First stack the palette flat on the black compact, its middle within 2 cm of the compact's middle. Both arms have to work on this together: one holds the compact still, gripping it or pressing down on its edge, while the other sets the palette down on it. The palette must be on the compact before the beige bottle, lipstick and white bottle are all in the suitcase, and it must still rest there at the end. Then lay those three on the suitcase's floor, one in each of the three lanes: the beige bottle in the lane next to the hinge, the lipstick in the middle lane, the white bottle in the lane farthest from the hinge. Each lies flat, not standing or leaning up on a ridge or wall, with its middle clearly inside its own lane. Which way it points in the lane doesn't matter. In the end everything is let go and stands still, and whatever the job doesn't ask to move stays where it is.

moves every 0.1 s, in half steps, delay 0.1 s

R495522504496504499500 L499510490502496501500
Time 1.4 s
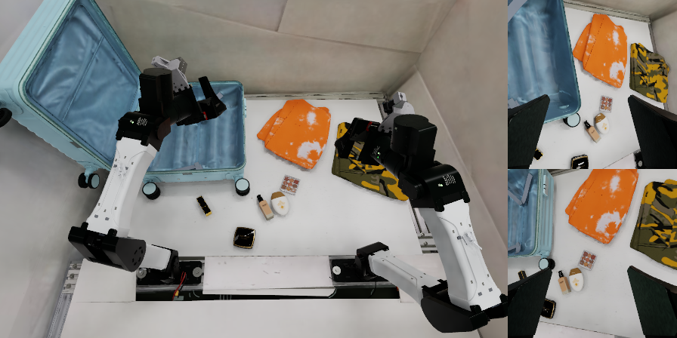C559 R563649361476548584595530510095 L466645386538545581587454484095

R488542508492506500500 L496522480505492505500
R469580517472510498500 L504548447507490510500
R453598526460512497500 L511550422514490513500
R440616538445516497500 L515552400519490515500
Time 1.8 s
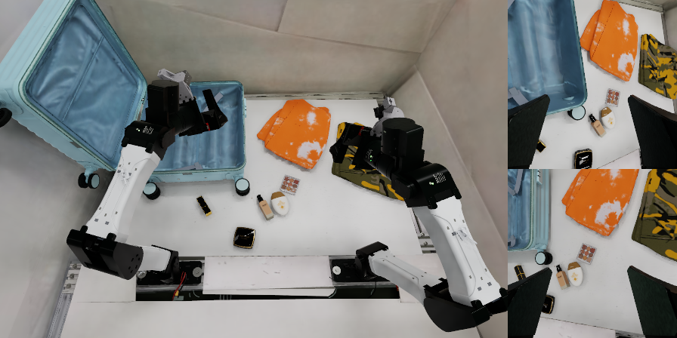C559 R559658361476557578595530507095 L467657378534552578590459488095

R434638540434518494500 L514552396521486517500
R437642535429522493500 L513558399520484519500
R435628529431524493500 L512568403518480520500
R435610527436524495500 L509574406516478518500
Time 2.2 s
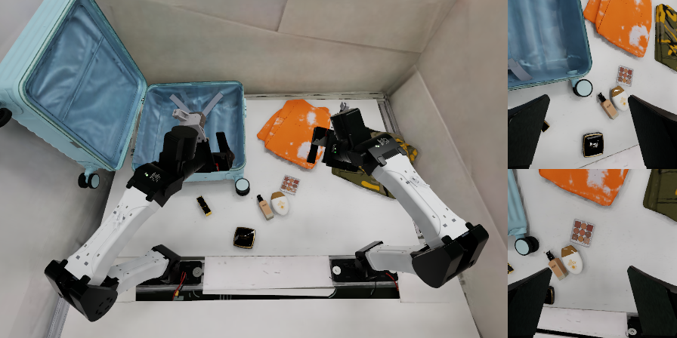C559 R548686367486586549597521490095 L473671357531552579594471483095

R431602528439524497500 L504580405516476518500
R432610526436522495500 L504580403515478516500
R434618525434522494500 L501586402513478517500
R444612522443520496500 L504590399509478518500
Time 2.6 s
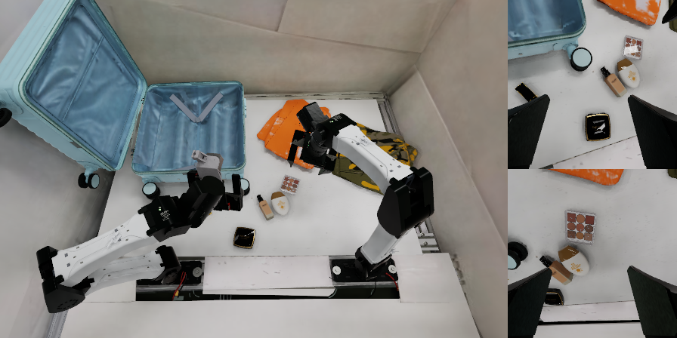C559 R538706374494598519596511474095 L480686336529552580596482478095

R455604519451518497500 L507592402509478516500
R476576503466514497500 L517598408510480514500
R488552495479510498500 L523606412512482513500
R495520491489506499500 L515604437515484508500
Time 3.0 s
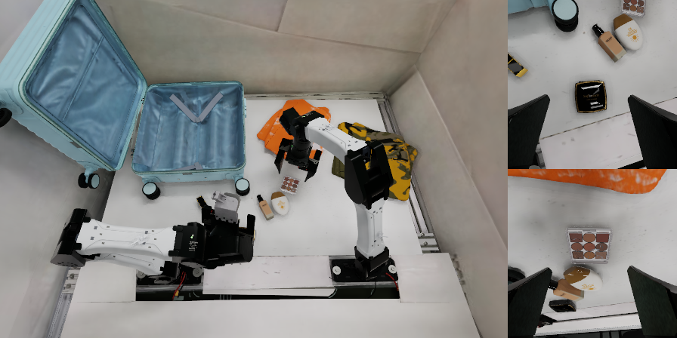C559 R532724377497600499595502468095 L488703317523557579597495476095

R498500494494506500500 L510594462516484504500
R501498496496504499500 L493570498515486500500
R501496496 L487554518515488502500
R501498496 L490524522513492496500
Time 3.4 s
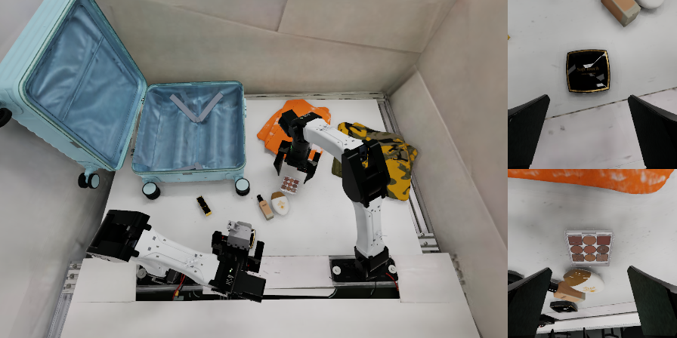C559 R532724376497600498594502467095 L488719310516556581598502479095

R501498496 L497502520513494496500
R501498496 L501490516513496496500
R501498496 L497488518514498498500
L495488518513498501500
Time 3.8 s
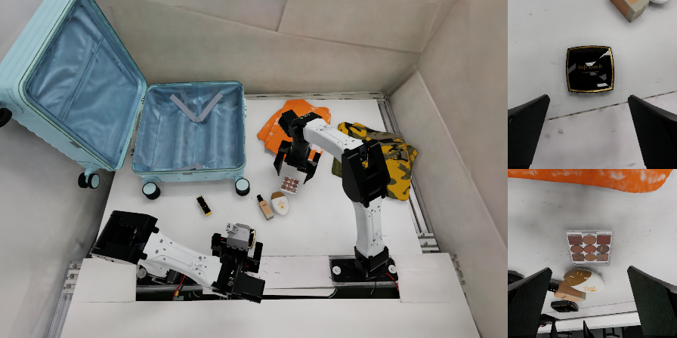C559 R532724376497600497594502466095 L488721311516556582598500481095

L494488516513498501500
L494490514511498501500
L493492512509498502500
L492496509505498505500
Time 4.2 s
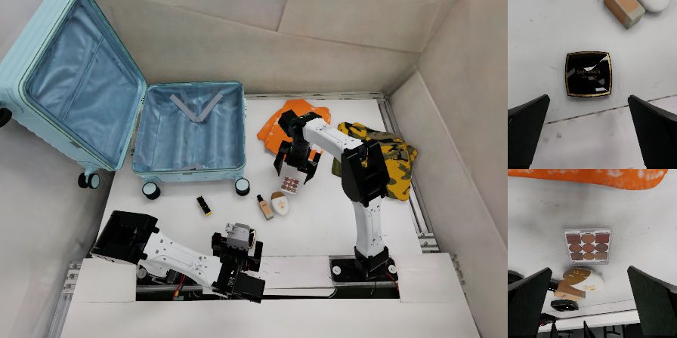C559 R532724376497600496594501465095 L489720312517552584598499481095

L491500507
L490502503
L494500500
hold
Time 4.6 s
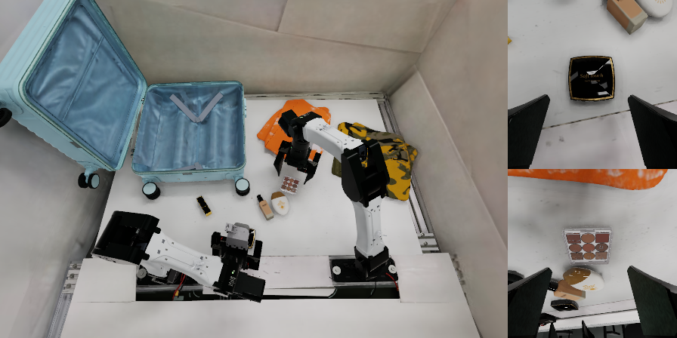C559 R532724376498600496594501465095 L488720313515551585598501482095

hold
hold
hold
hold
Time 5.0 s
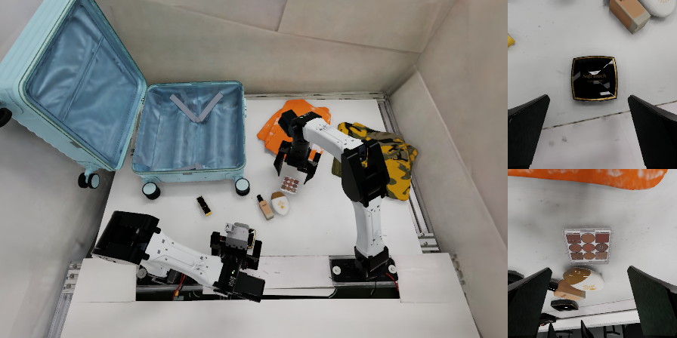C559 R532724376498600496594501465095 L487720313514551585598502482095

L503500497
L503500497
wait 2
R495522505
R492544509505500503500
R493558506502502501500
R498566501
R504558493
R505548488498502499500
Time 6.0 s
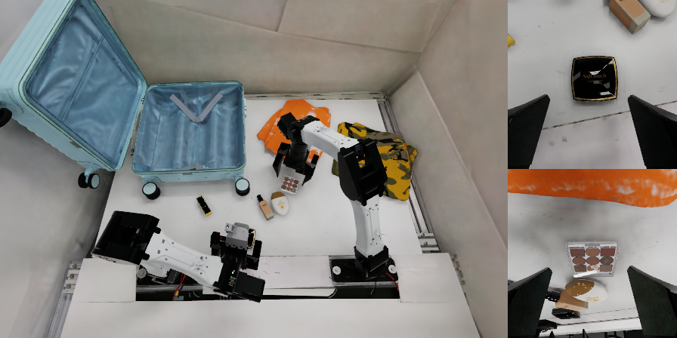C559 R531731377497600498594502465095 L487720313514551585598502482095

R504532493
R504522493
R506518492
R505516490
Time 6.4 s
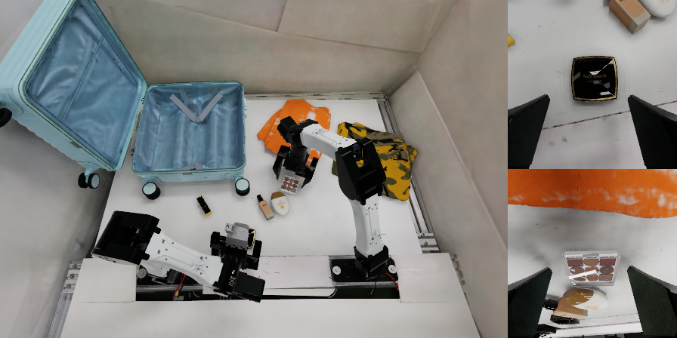C559 R531733377497600498594502465095 L487720313514551585598502482095

R507516488
R506516486
R507514488495500497460
R504508493498500499460
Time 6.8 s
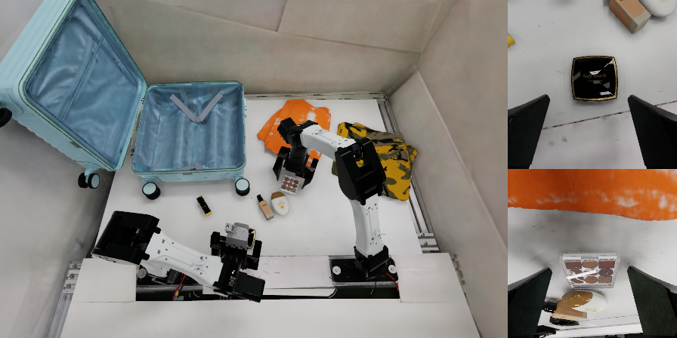C559 R532735376498600496594501465084 L487720313514551585598502482095

R502502499500500500464
R500502500500500500486
R501502498500500500486
R499502498500500500486
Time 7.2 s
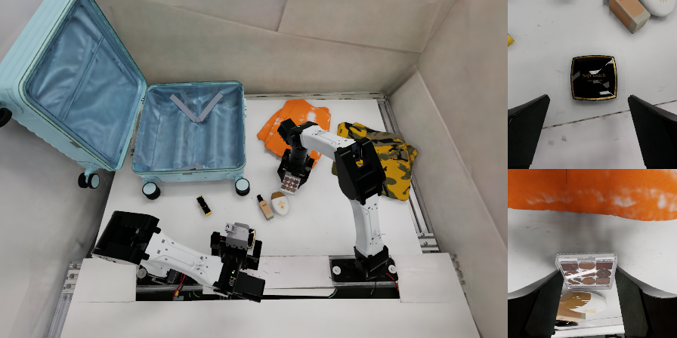C559 R532735376498600496594501465062 L488720313515551585598502482095

R504474493497500497490
R508446485493500496490
R505424495498500499490
R498404507502500501490
R492414515507500504490
R493428512507500504490
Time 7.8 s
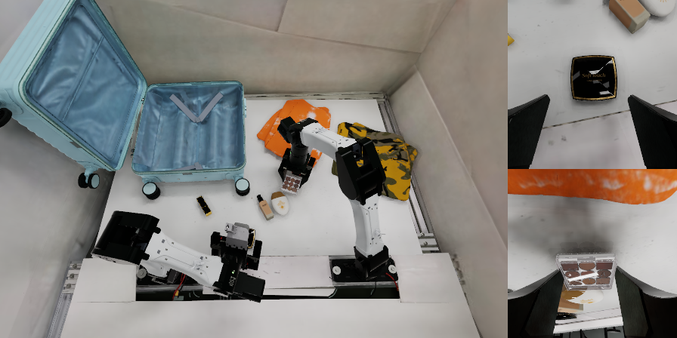C559 R532730375499600494594499465062 L488720313515551585598502482095

R497444505507500504490
R497450505507500502490
R495452510507500504490
R495452510507500504490
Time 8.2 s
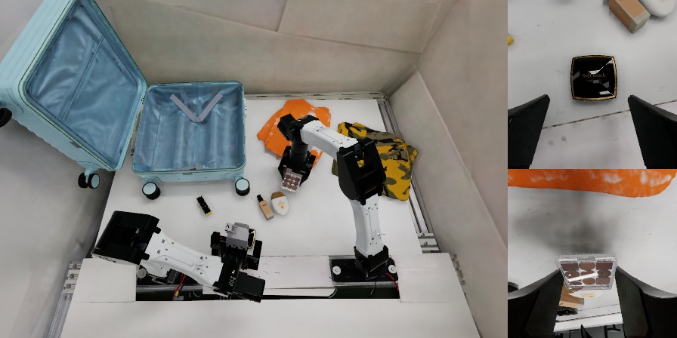C559 R533728375500600492593498465062 L488720313515551585598502482095

R495456512510500505490
R496468507507500504490
R499484502
hold
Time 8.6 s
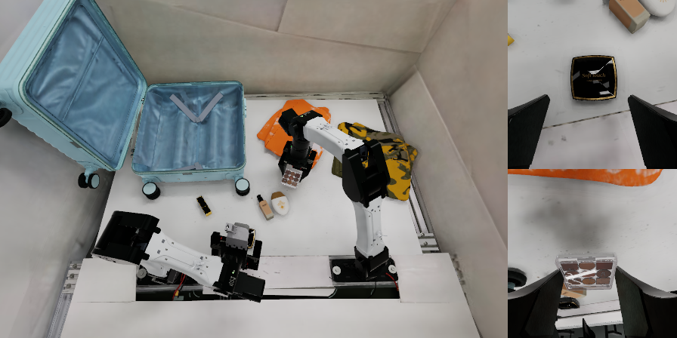C559 R532721376497600497593502465062 L488720313515551585598502482095

R500512500
R500512500
R500512500
R500512500
R500512500
R500512500
R500512500
R500510500
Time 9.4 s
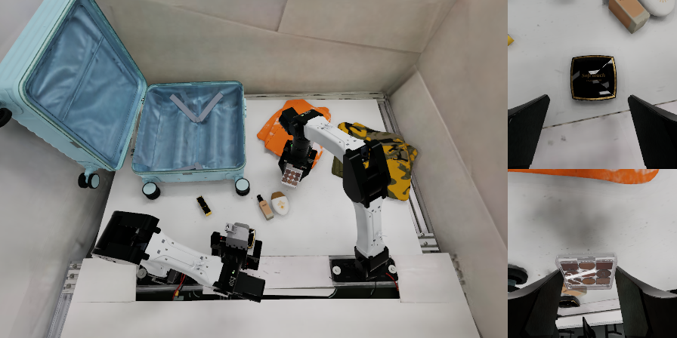C559 R532722376497600497593501465062 L488720313515551585598502482095

R500508500
hold
hold
hold
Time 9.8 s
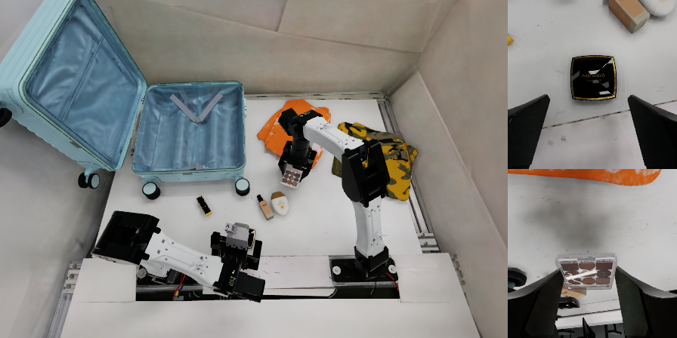C559 R532722376497600497593501465062 L488720313515551585598502482095

hold
hold
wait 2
R482490482501500502490 L514522506499498496500
R466480468501500504490 L530542510500496492500
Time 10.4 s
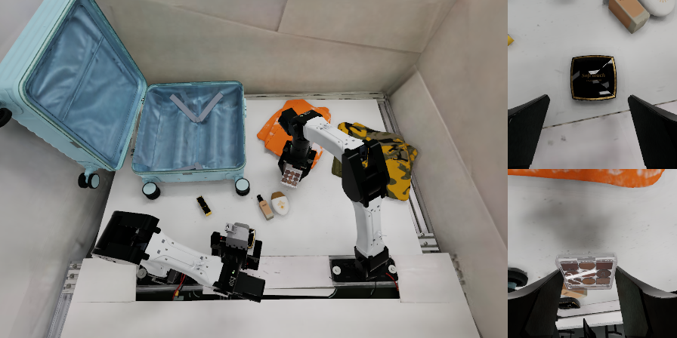C559 R532722376497600497593502464062 L488720313515551585598501482095

R437464433505494509490 L523558516499496496500
R414446402508490512490 L504566522501496502500
R398438375510484512490 L489554520502498506500
R389434367510484514490 L484544517502500508500
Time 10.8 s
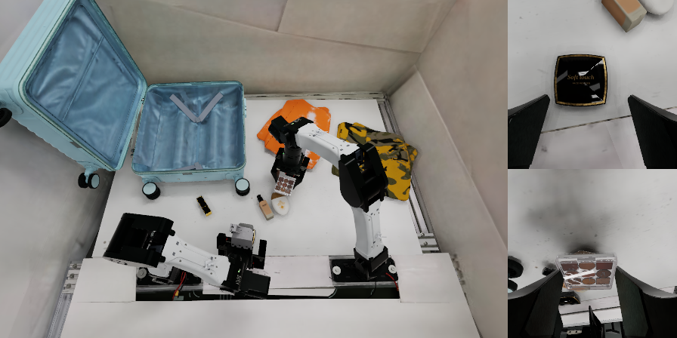C559 R521720363497600497595502470062 L491727315514551585599498485095

R380458372506484507490 L486528510502500508500
R376486379500484500490 L484520509502500508500
R381516403496488495490 L481516507502500508500
R382534428496490493490 L481514507503500510500
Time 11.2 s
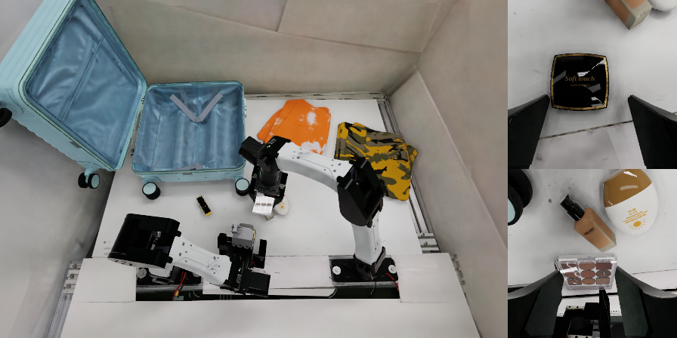C559 R500716342494600498598506484062 L492729315515551585599497485095

R426542446497496490490 L479514508503500510500
R465536452497498490490 L477514509503500510500
R494512473 L479512508503500510500
R502496491 L487508506502500506500
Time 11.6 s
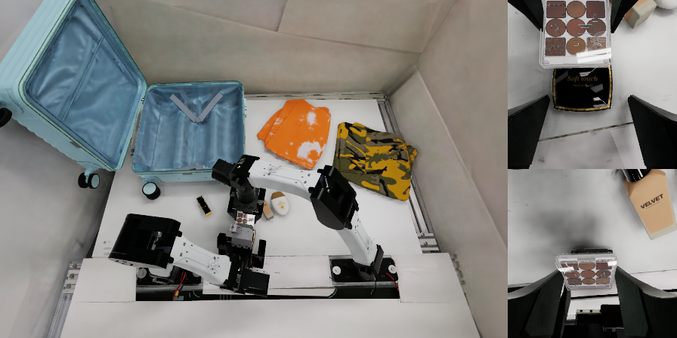C559 R490724334498600495599502488062 L490730316513551585599500485095

R506496498 L496502501
R506496500
R506496500
R507496502
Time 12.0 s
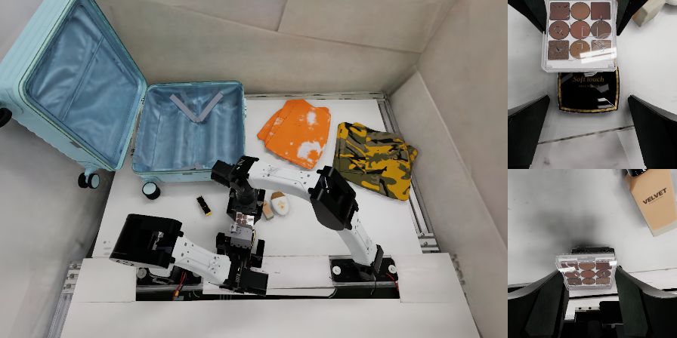C559 R490724334498600495599502486062 L490731316513551585599501484095

R507496502
R507496502
R506496500
R506496500
R504494499
R502494499
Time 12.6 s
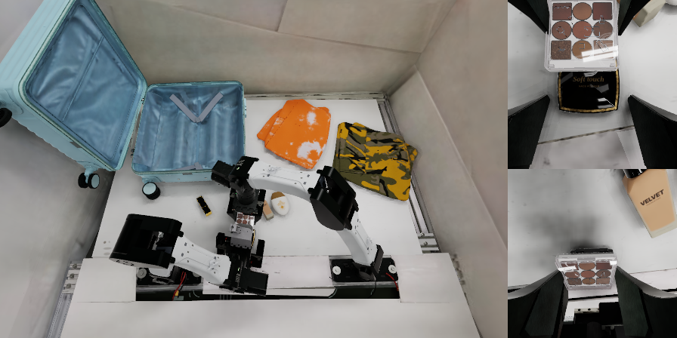C559 R491724334499600496599501486062 L490731316513551585599501484095

R502492499
R502494499
R500494500
R500494500
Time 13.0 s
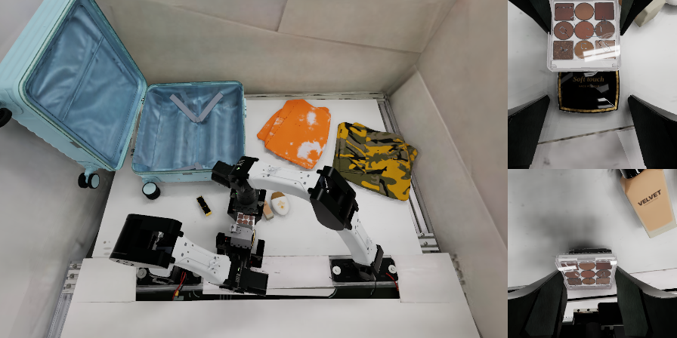C559 R491724334499600496599500486062 L490731316513551585599501484095

R500494500
R498496501
hold
hold
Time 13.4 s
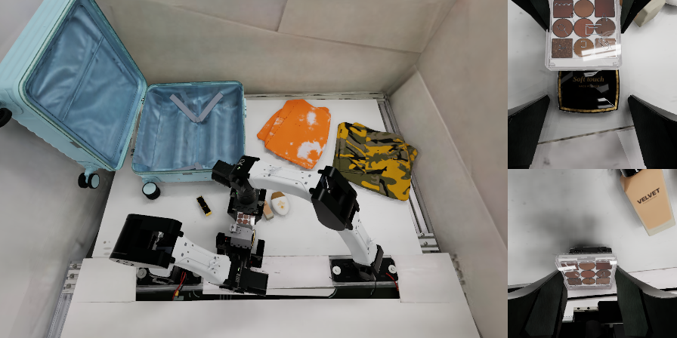C559 R491723334499600496599501486062 L490731316513551585599501485095

hold
R496506493501502502490
R493510483
R494518471
R490520463501502504490
R483520463502502506490 L501500502500500500460
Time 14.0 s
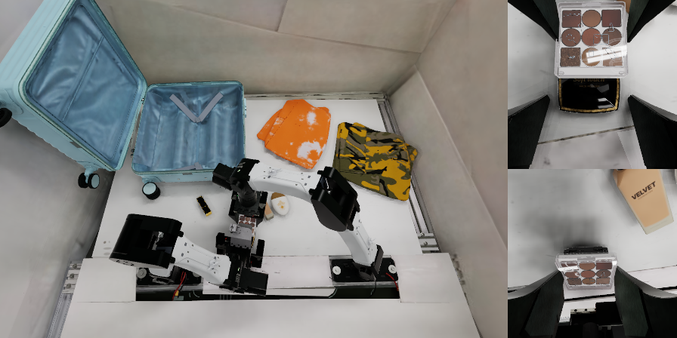C559 R492726330501600495599498486062 L490731316513551585599501485095

R481516468502502508490 L501500502500500500460
R477514477502502508490 L501500502500500500471
R480514481502502508490 L500500500500500500487
R480514481500502506490 L500502500500500500487
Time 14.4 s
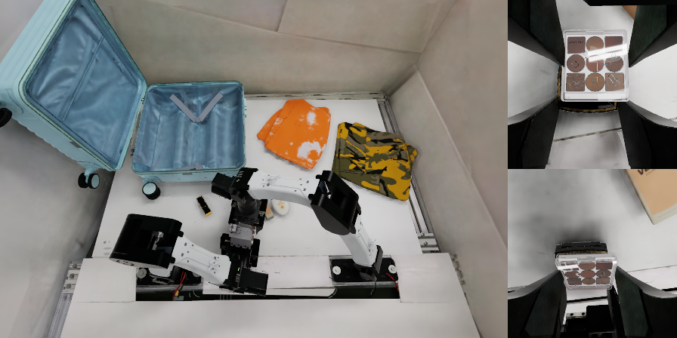C559 R492728327501600497599499485062 L490731316513551585599501485068

R481516478 L500502500500500500487
R483518478
R485518477
R490518478495498504490
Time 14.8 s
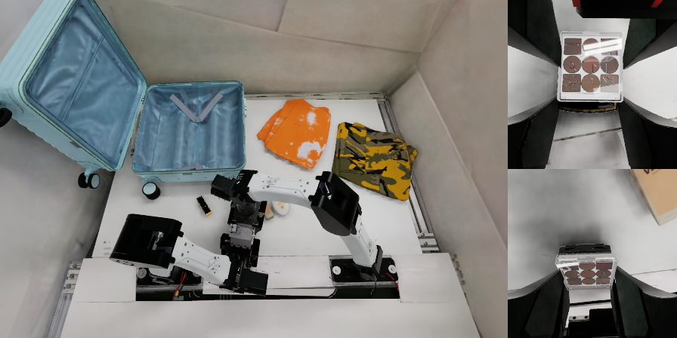C559 R491729326500600499599500484062 L490731316513551585599501485068

R491516484
R492514488
R492510488
R492508488
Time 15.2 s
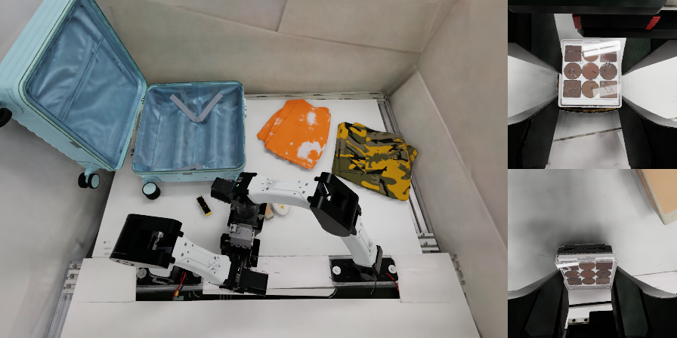C559 R491730325499600498599500484062 L490731316513551585599501485068

R492508488
R493508490
R493508491
R496508495
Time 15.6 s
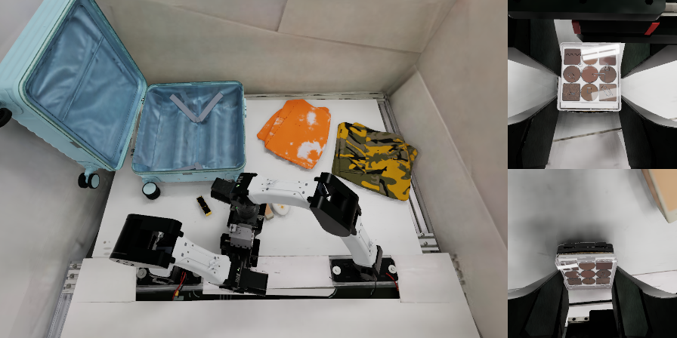C559 R490730324498600497599501484062 L490731316513551585599501485068

R497506497
R499506498499500498520
R502506499499500498520
R502506499499500498518
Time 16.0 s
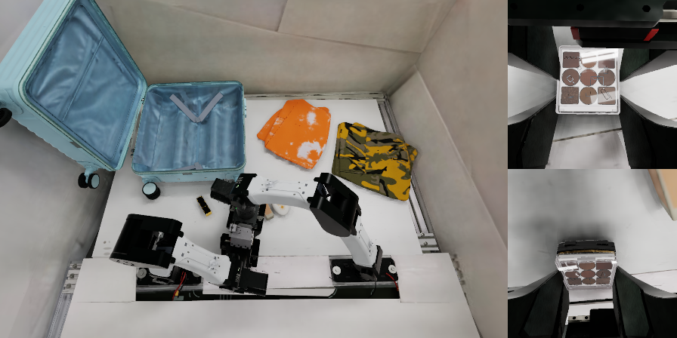C559 R490730324497600496599502485080 L490731316513551585599501485068

R502506501
R503504503
R501504504
R501504504
R501504504
R501502504
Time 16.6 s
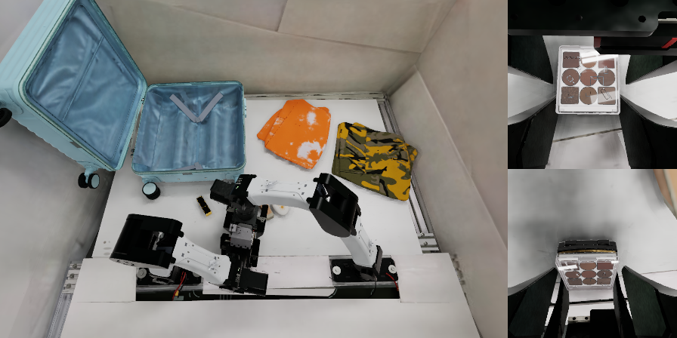C559 R490731323498600496599501485081 L490731316513551585599501485068

hold
R499496502
R501496502
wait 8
R498498501502500499515 L502502499500500500528
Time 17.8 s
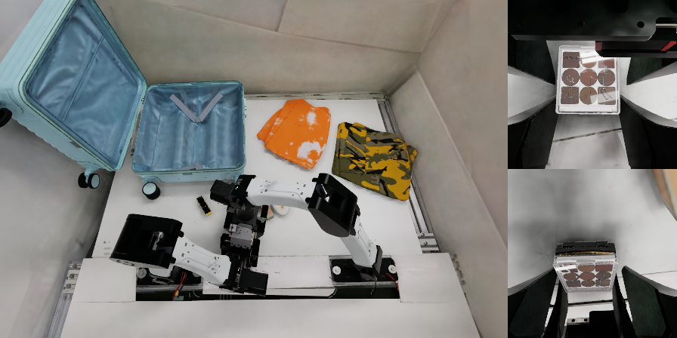C559 R490731323499600496599501485081 L490731316513551585599501485068

R498498501502500499515 L500502500500500500528
R497498503502500499510 L502502499500500500524
R497498505
R497498505
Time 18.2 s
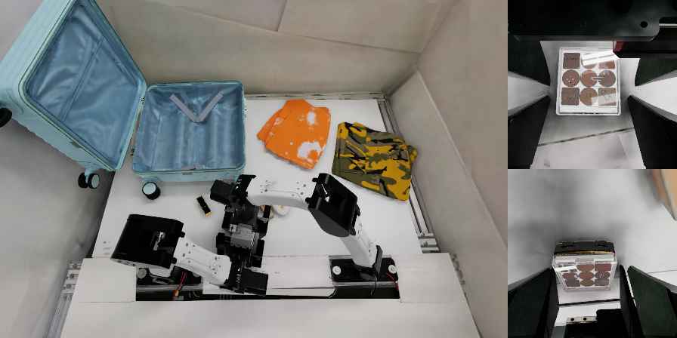C559 R490731323499600496599501485095 L490731317513550586599501485094

hold
hold
hold
hold
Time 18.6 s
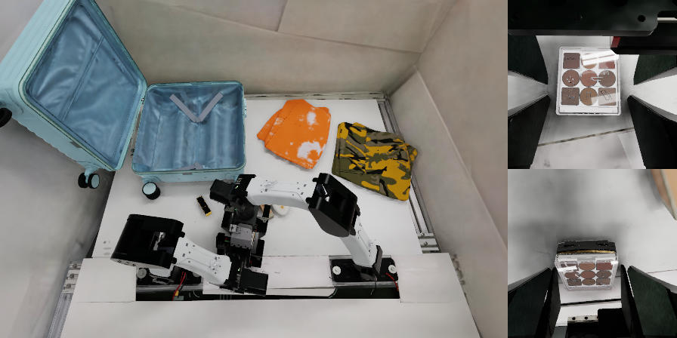C559 R490731324499600496599501485095 L490731317513550586599501485094

R513478502496498495500 L483480492498500507500
R530456502493498490500 L466458489498498515500
R535412515492496494500 L474416476494498502500
R539380526491494498500 L488378466491498484500
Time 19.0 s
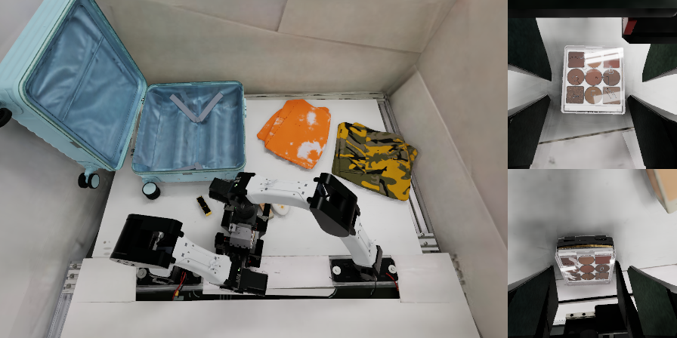C559 R491726324501600496599498485095 L487729315509552585599506486095

R551350540490494509500 L504356463485498454500
R559326546491492519500 L499358469479496440500
R577320545496490524500 L511374472471494435500
R584324547503488526500 L535384469467494435500
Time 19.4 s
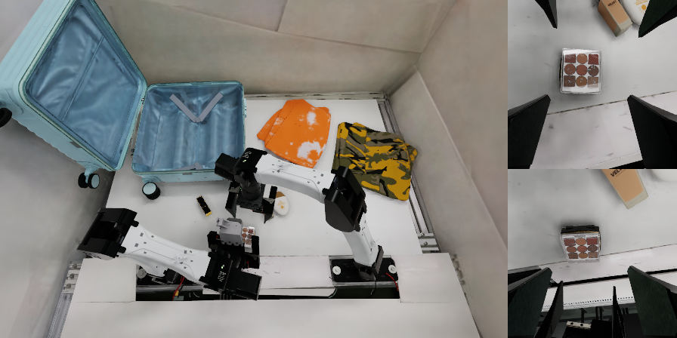C559 R497706335496600495598503483095 L489709310525557579596475488095

R597342549515486525500 L570430474464492448460
R605360553526486524500 L590472479463492459460
R621378559541486521500 L593526507462482484460
R629386567555488520500 L597552533461474501486
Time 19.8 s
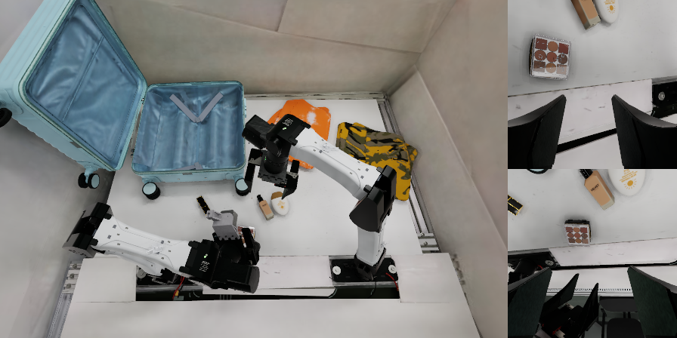C559 R511683345483598506597518484095 L498705307532564570590457499051

R639402564568490514500 L585540565464466519491
R638414562577492509500 L570520584466464528500
R621422561585492507500 L548496596473464537500
R607420563591492505500 L523488602476466546500
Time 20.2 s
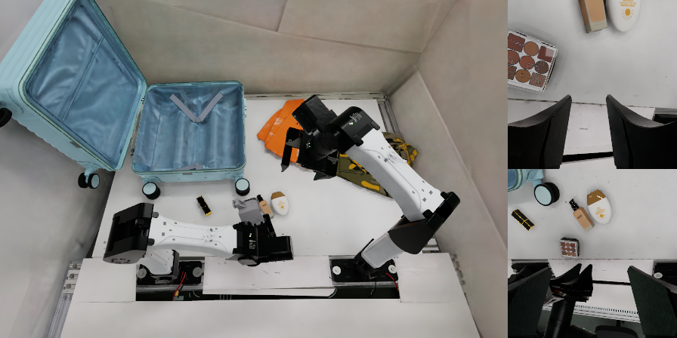C559 R535668352477590536596528491095 L511713321507579561592471527043

R590420560591492505500 L501502591481472549500
R582420556591494505500 L491514579485478548500
R574430548582494504500 L473524551489486541500
R572438540573494502500 L465528531492492531500
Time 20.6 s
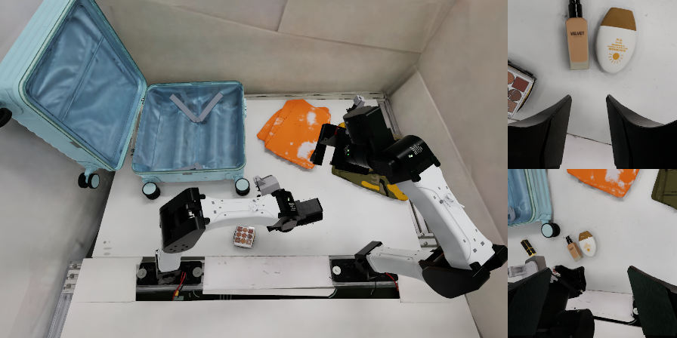C559 R552658355475569568595532502095 L516717336482583554590492542043

R565444544556496499500 L464512512496498522500
R555448549543498496500 L476492505499500513500
R522458541529494498500 L484486502500500508500
R497476534518488499500 L486484502500500506500
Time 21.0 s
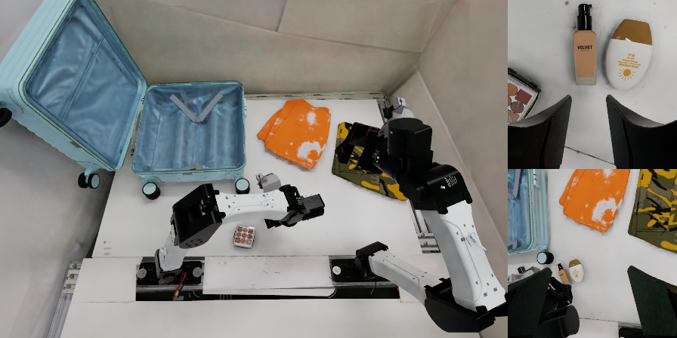C559 R566651358482554582595530501095 L513721338476582551590499544043

R479482523515484500500 L487484504
R479484521515486500500 L488484503
R480482518515488502500 L491484505
R481482520513490502500 L495486504
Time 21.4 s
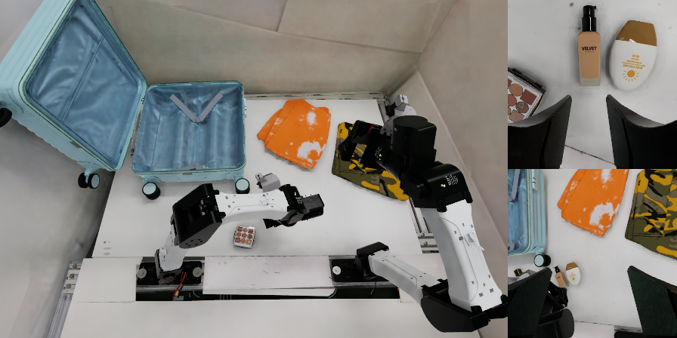C559 R565650358480553582596529504095 L512720337474582551590502544043

R484486517511492503500 L497490505
R487490514509494502500 L499492502
R493494510507496502500 L501494504
R496496507 L501494504
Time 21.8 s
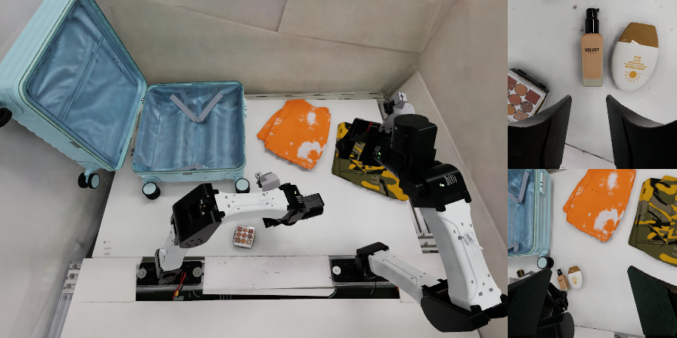C559 R563649360477550584595530509095 L511720337473582550590503544043

R499498504 L503494503
L503494503
L501496504
R503500497 L501496504
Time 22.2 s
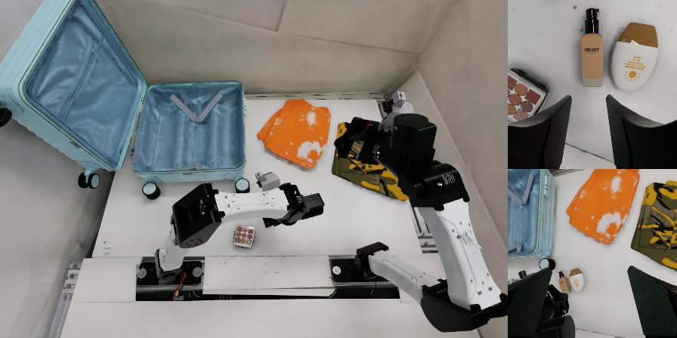C559 R563648361475548584595530510095 L511719337473582550590503544043

R503502497 L501496504
R503502497 L501496502
R503502497 L501496502
hold
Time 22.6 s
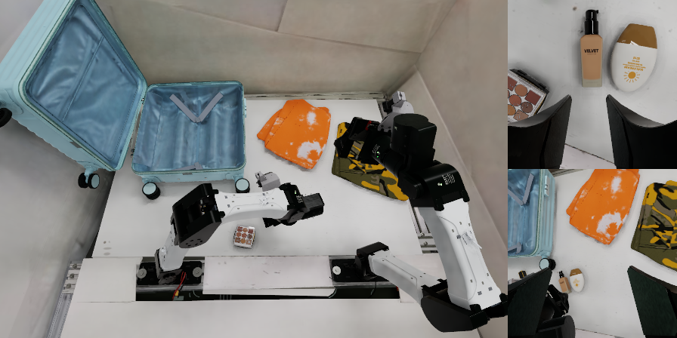C559 R563648361475548584595530510095 L511719338473582551590502544043

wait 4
L500496523502502493500
L498496544502504487500
L483510565501500489500
L468528571501498496500
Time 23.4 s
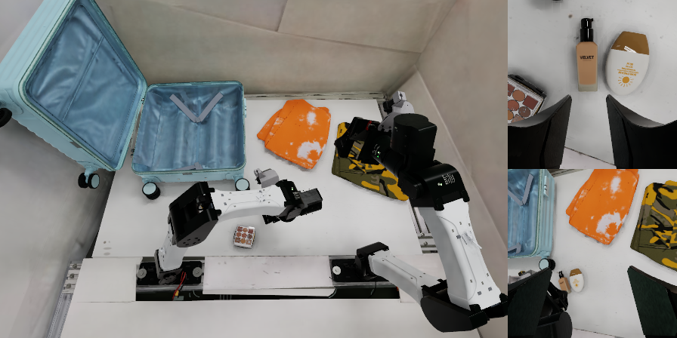C559 R563648361476548584595530510095 L510717343477582552590497544043

L475554551499498502500
L483572528498500509500
L495572510498504507500
L495572504496504509500
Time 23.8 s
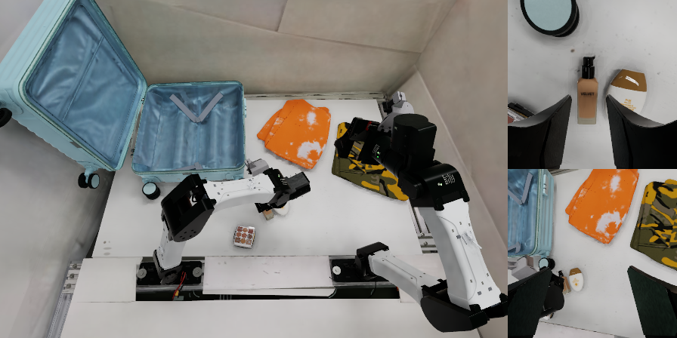C559 R563649361476549584595530510095 L506721351476582552588496547043

L491570498495504510500
L491562498495502510500
L491552498496502507500
L491546498496500507500
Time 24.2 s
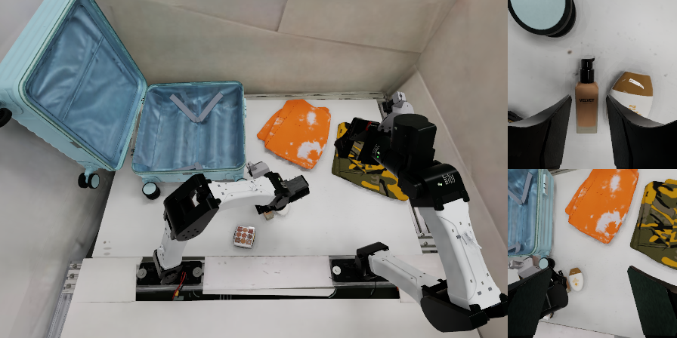C559 R563649361476549584595530510095 L506725351476582552589497546043

L491542496496500507500
L493538496496500507500
L492538494496500509500
L492538494496500509500
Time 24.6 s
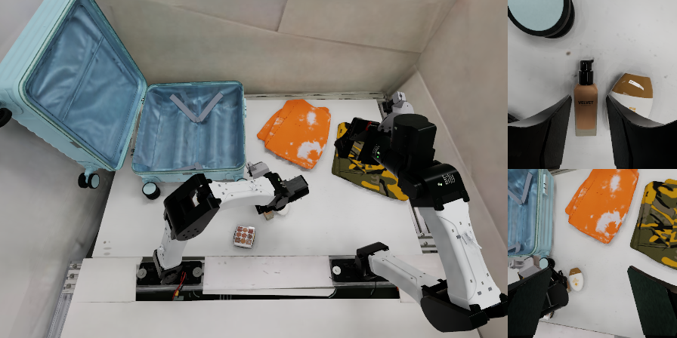C559 R563649361476549584595530510095 L506726352476582552589497546043

L492536494496500509500
L494524493497500505500
L499508496498500501470
L504498499499502498470
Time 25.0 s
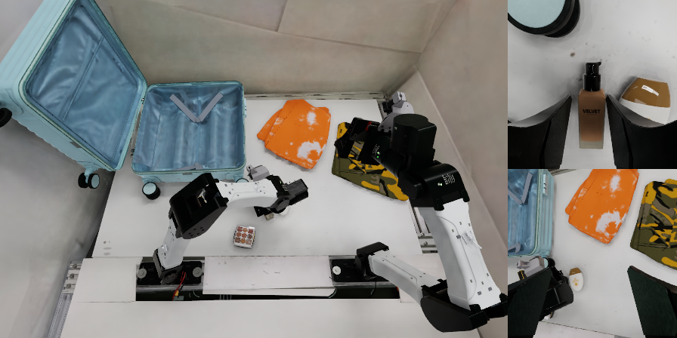C559 R563649361476549584595530510095 L504731351472581551589502546033

L504496499499502498479
L504496499499500498485
L501496498499500498485
L501496498499500498485
L496470495499500502490
L489444491495500505490
L495420495499500502490
